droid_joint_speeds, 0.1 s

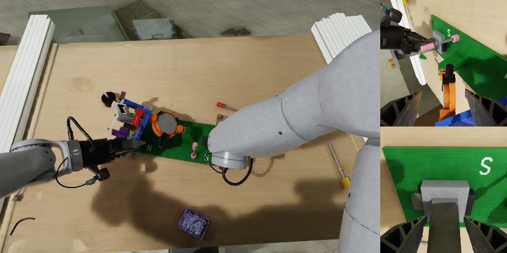R joints -140 87 113 -120 14 19 25, 387 -111 66, 40 -9 -91, 22 98 0, 41. L joints -51 -24 91 -114 42 -17 33, 367 149 150, 32 -84 -43, 12 49 -86, 49. Camera 101 15 757, 46 -2 -89, -5 -100 0

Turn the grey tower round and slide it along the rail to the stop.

[-0.04, 0.01, -0.02, 0.04, -0.01, 0.00, -0.01, 0.51, 0.00, 0.00, 0.00, 0.00, 0.00, 0.00, 0.00, 0.40]
